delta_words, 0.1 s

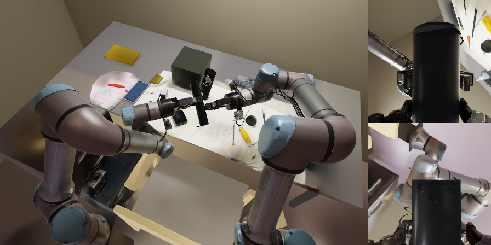R 91 744 567, -96 0 -29, 15 -87 -47, 87. L 75 728 593, 96 -2 28, -12 87 47, 71. Camera 1045, 2 83 55, 100 -2 0

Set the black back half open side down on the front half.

R right 38 up 2 away 5 tipaway 1 tipright 1 open 1 L left 35 down 15 away 7 tipnear 4 ccw 3 tipleft 4 close 41
